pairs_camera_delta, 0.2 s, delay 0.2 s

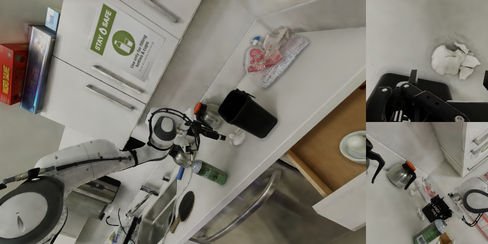R 177 66 729, 94 27 22, -19 -14 97, 88. Camera 454, -86 -46 -23

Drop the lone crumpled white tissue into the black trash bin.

position x=+15 y=-13 z=+13 rotation rx=+2.9 ry=+2.1 rz=-1.8
